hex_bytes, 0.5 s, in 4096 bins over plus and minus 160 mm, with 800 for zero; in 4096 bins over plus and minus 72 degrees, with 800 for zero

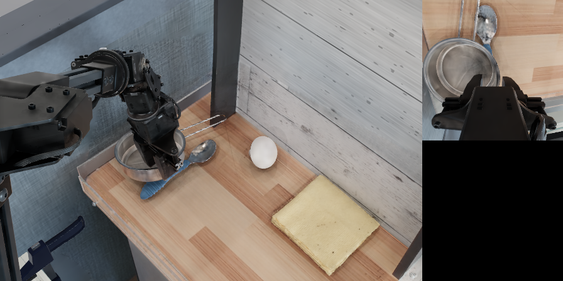R -68 594 422, 15 98 -13, 65 -20 -73, 27. Camera 645, 0 79 61, 100 0 0

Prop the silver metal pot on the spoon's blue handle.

7D48A557086B7EA80078C
